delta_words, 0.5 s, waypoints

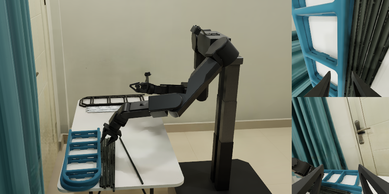R -73 628 1921, -82 -32 -48, -56 25 79, 63. L -221 828 1560, -53 84 -7, 83 54 13, 36. Camera 917, 0 34 94, 100 0 0

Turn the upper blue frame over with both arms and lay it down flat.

R right 0 close 1 L left 26 down 43 away 1 tipleft 1 open 1
